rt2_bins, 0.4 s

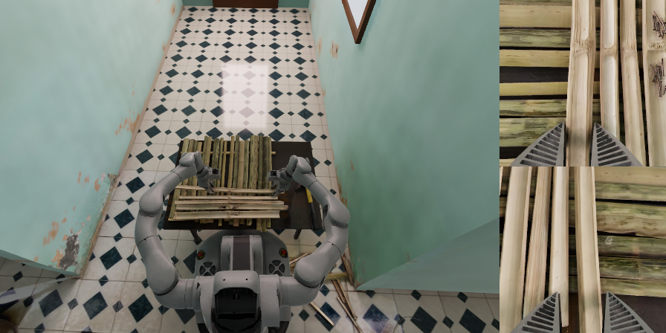R 599 -188 55, 6 29 -96, 100 -4 5, 50. L 621 171 59, 4 -16 -99, -100 5 -5, 29. Camera -122 -40 1408, 55 -1 -83, -2 -100 0

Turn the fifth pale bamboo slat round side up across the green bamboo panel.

0 130 132 129 126 129 134 97 128 128 143 128 128 128 238
